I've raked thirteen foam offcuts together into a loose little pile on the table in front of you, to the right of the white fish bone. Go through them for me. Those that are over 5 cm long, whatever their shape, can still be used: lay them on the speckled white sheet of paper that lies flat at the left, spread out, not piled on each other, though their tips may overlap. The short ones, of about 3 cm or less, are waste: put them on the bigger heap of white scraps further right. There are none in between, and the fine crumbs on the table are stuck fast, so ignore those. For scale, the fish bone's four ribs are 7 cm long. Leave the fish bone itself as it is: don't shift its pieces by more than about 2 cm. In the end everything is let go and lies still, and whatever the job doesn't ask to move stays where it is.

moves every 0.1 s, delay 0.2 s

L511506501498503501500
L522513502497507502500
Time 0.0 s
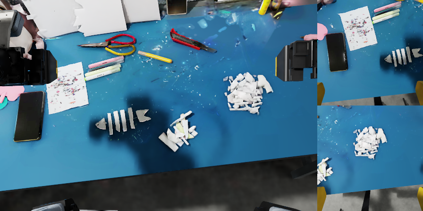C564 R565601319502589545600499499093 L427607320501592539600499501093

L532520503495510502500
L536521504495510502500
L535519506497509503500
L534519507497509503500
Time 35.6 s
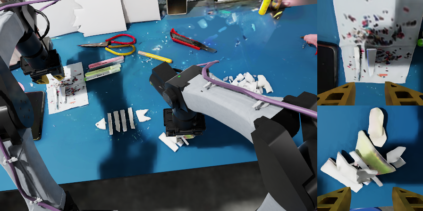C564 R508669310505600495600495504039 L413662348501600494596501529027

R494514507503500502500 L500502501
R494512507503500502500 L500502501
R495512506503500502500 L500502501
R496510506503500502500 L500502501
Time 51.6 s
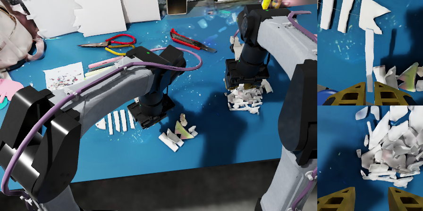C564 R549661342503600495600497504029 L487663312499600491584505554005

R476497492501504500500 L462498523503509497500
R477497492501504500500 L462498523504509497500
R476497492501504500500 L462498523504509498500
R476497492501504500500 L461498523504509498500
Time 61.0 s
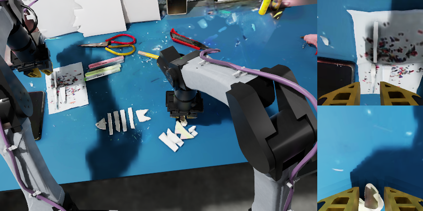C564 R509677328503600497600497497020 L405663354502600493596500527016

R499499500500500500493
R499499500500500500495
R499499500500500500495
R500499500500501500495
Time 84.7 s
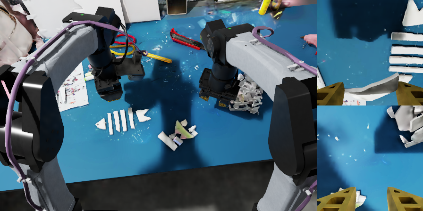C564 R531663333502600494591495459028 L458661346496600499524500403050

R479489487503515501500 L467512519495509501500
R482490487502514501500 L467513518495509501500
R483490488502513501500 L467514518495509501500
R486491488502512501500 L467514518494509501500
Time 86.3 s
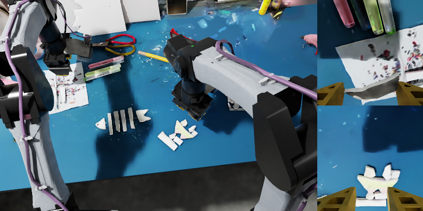C564 R515664326501600494574495433028 L420669372494600500502500400050

R498496494501504501500 L501530502
R499497495501504501500 L501528500497500499514
R499497495501503501500 L502527499496500499512
R499499494 L502525498496500499507
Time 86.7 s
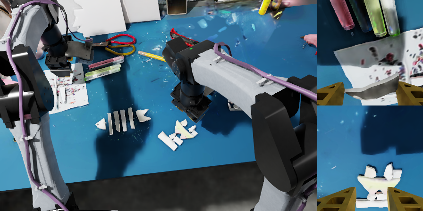C564 R514665326501600495572496431028 L420671372494600501501501400053

R499499494 L502523498496500499500
R499500494 L502513498497500499500
R499500494 L502502499
R500501493 L502493499
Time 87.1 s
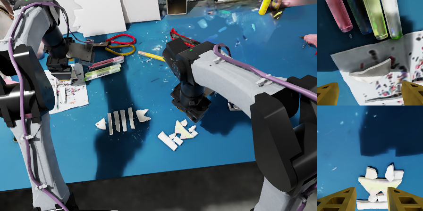C564 R514666326501600495571496430028 L420674372494600500501500400062

R500501493 L502487499
R500500494 L502485497497500499500
R499499494 L503490494495500499500
R500499494 L503493492494500499500
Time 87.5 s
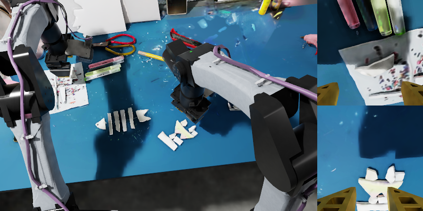C564 R514667326500600496571497430028 L420671374494600502501502400062

R500499493 L503497491494500499500
R500499493 L503501490494500499500
R500499493 L503503490493500499500
R500498494 L503500492494500499500
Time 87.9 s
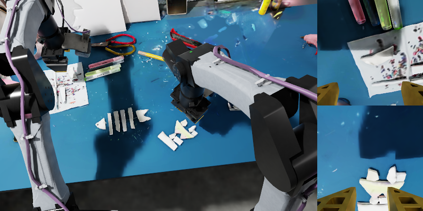C564 R514667326500600496571497430028 L420664374493600503501503400062

R499496497 L502498494495500499500
R500495498 L503503494495500499500
R500495499 L503508493494500499500
R500495500 L503511493494500499500
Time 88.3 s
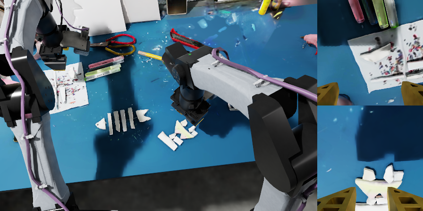C564 R514668325501600495571496429028 L420661374493600503501503400062

R500497500 L503511494495500499500
L502510495495500499500
L502510495495500499500
L502509495496500499500
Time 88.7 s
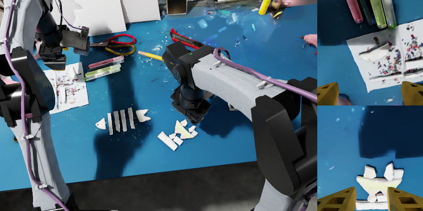C564 R514667325500600496570497429028 L420661374494600502501502400062

L502506496497500499500
L502501498
L502501498
hold
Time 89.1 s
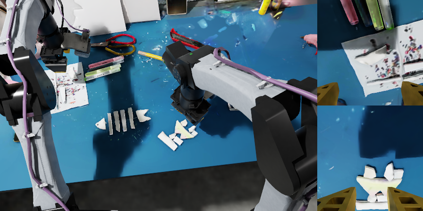C564 R514667325500600496570497429028 L420664373494600499501499400062

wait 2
R499506499
R497512499
R496518499
R495522500
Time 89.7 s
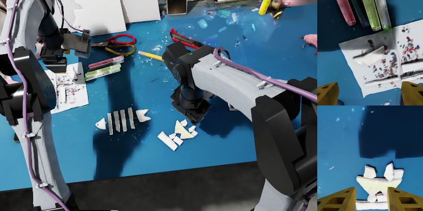C564 R514667325500600496570497429028 L420664372494600498501498400062

R495524502
R496525503
R497527503
R498527503
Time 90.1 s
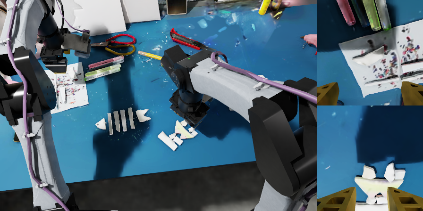C564 R513669324500600496571498430028 L420664372494600498501498400062

R498526503
R498524502
R499522502
R499521501
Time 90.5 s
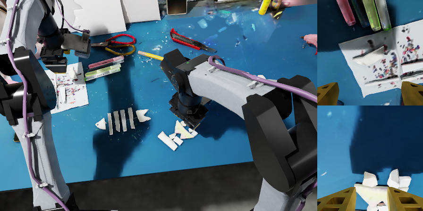C564 R513672324500600496571498429028 L420664372494600498501498400062

R499518501
R499517501
R499516501
R500516500
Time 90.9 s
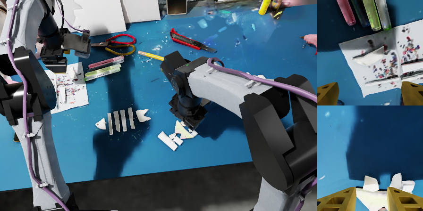C564 R513674324499600497571498429028 L420664372494600498501498400062

R500515500499501499495
R500515500499501499495
R500513500499501499492
R500508501499500499492
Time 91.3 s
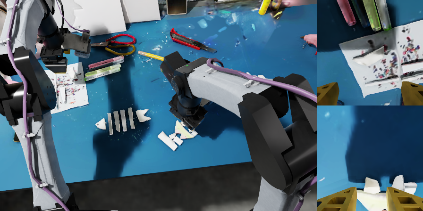C564 R513676324499600497571498429025 L420664372494600498501498400062

R499503501500500500492
R500501501500500500492
R500501500500500500492
R500501500500500500495
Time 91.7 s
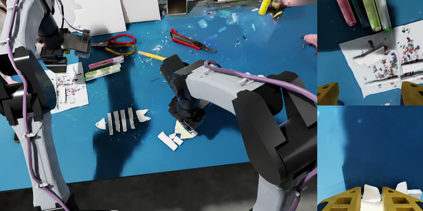C564 R513678324500600496570497429018 L420664372494600498501498400062

R500501500500500500506
R500493500
R500486500
R500473500
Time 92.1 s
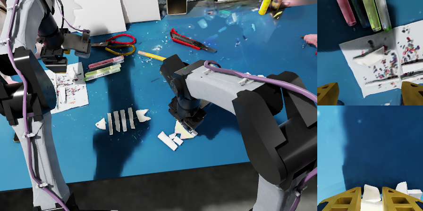C564 R513678324500600496570497429017 L420664372494600498501498400062

R500459500
R500448500
R501443498
R503452495
R504464493
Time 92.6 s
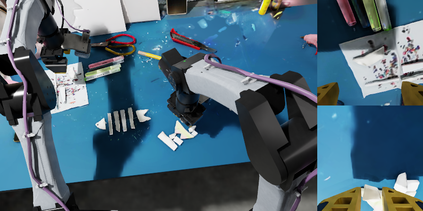C564 R512673326500600496570497429017 L420664372494600498501498400062

R505476492
R504480493
R503480495
R502480496
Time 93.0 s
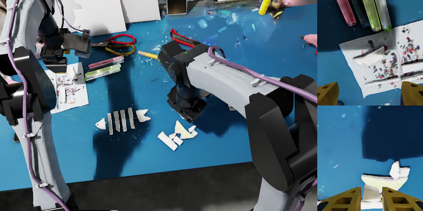C564 R512667326500600495570496429017 L420664372494600498501498400062

R501481498
R500485499
R501493499
R501500498
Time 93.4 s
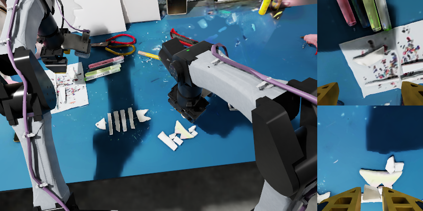C564 R512664325500600495570496429017 L420664372494600498501498400062

R501502499
R500502500
R500502500
R500502501
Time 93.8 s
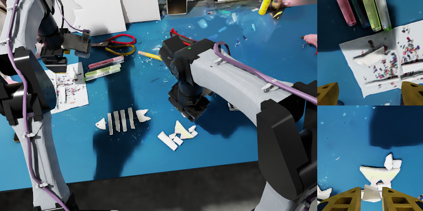C564 R513661324500600496570497429017 L420664372494600498501498400062

R500502501
R500502501
R500502500
R500502500
R500502501
R511502505500498500500 L509499494500492500500
R523502510500497500500 L518499487500485500500
R534502515500495500500 L524498480500477500500
R541502517500493500500 L531486482504474501500
R541502516500491500500 L532473489509472503500
R540502515500489500500 L531471490511470503500
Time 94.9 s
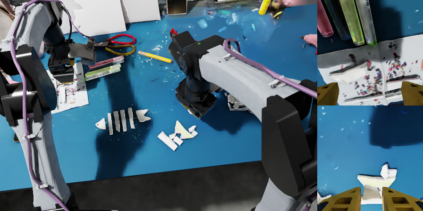C564 R517661327500600496570497429017 L423671366496599488511489401062

R539502515500489500500 L529475488510469502495
R540502516500488500500 L528481485508468502495
R539502517500488500500 L528483486507468502492
R539502519500488500500 L530484485507468501492
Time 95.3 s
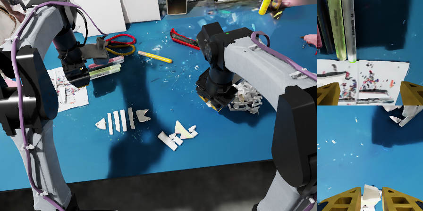C564 R530661332500600496572497431017 L432668359495599490536492407060

R539503519499488499500 L530483485507468501492
R539505518498488499500 L530482484508468501492
R540507516497488499500 L529482484508467501492
R541507515497488499500 L530483483508467501492
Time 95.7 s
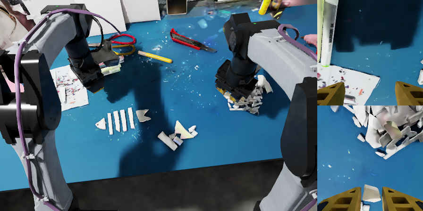C564 R544660338500600498577499436017 L441667350495599488564494423048

R541510515497489499500 L529484483507467501494
R540512514497489500500 L529485483507468500500
R535518512497489500500 L529486483507468500500
R531523510498489500500 L529486482507467500500
